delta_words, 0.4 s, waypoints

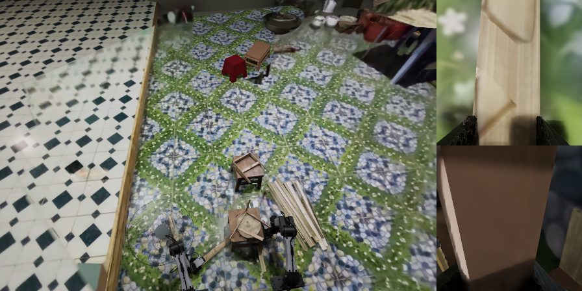R 327 1793 387, -74 63 -22, 65 76 0, 35. L -151 1869 208, 43 84 32, 60 -1 -80, 43. Camera 1897, 0 81 59, 100 0 0

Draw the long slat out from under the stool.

R left 13 up 18 away 1 tipnear 2 cw 3 tipleft 7 close 35 L left 19 up 2 near 25 tipaway 2 cw 1 tipright 3 close 43
